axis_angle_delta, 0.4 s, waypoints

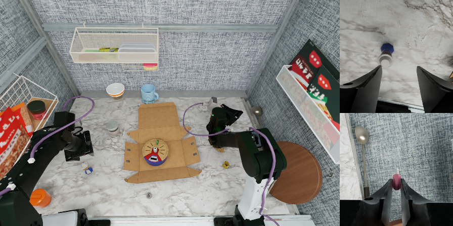R 463 -381 178, 71 -71 -3, -16 -20 97, 13. L 268 344 121, 37 8 -93, 33 -94 5, 56. Camera -76 -17 806, 65 -2 -76, -2 -100 1

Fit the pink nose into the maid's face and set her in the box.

right position: 0.0 0.0 0.0; gripper: 0.0
left position: -2.4 1.9 -0.7; rotation: 0.21 0.51 0.83 6.0; gripper: 5.7
